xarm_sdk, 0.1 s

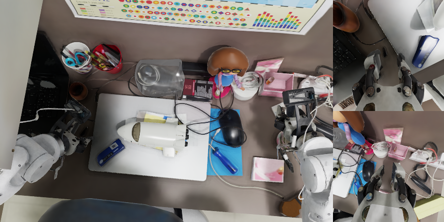R 449 -362 162, 74 18 -65, 24 -97 0, 22. L 344 211 51, 40 -25 -88, -53 -85 0, 42. Camera 203 -59 1029, 23 2 -97, 9 -100 0
right.set_servo_cartesian([449.0, -362.4, 162.4, -179.9, -49.6, 13.8])
right.set_gripper_position(155)
left.set_servo_cartesian([343.9, 211.2, 51.2, -179.7, -28.4, -32.4])
left.set_gripper_position(297)

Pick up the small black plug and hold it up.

right.set_servo_cartesian([449.3, -362.5, 162.2, -180.0, -49.6, 13.8])
right.set_gripper_position(157)
left.set_servo_cartesian([344.6, 217.0, 43.0, -179.7, -28.2, -32.0])
left.set_gripper_position(308)
